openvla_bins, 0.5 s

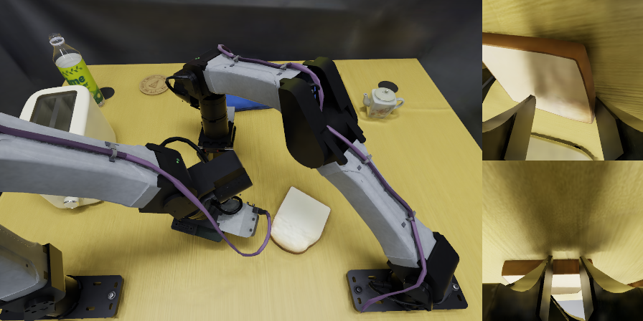R -58 19 654, 3 69 73, 100 4 -8, 30. L -99 97 584, 9 25 96, -26 94 -22, 65. Camera 557, 0 -58 -82

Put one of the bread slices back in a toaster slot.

137 125 129 125 135 126 88 121 137 119 142 132 135 192
